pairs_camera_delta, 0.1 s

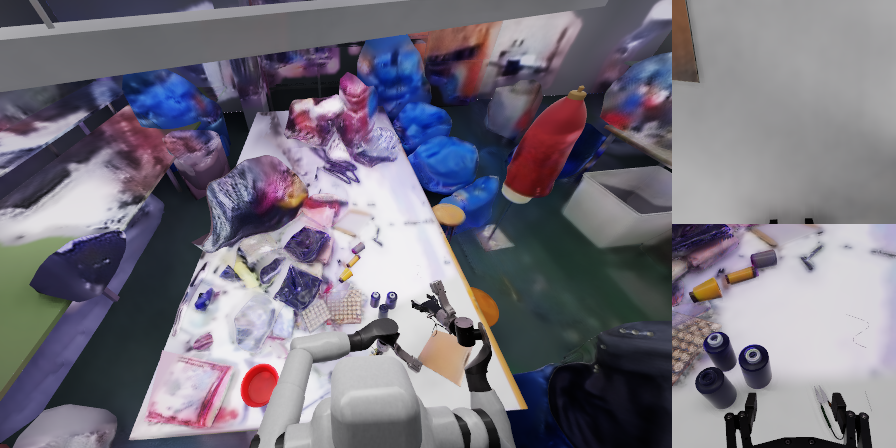R 372 331 1115, -27 -16 95, 93 -28 22, 71. L 197 589 1144, 3 70 72, -57 60 -56, 26. Camera 1247, -3 -70 -72

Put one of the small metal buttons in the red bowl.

L: position x=+0 y=+1 z=+0 rotation rx=-0.1 ry=+0.0 rz=+0.0 grip=-1
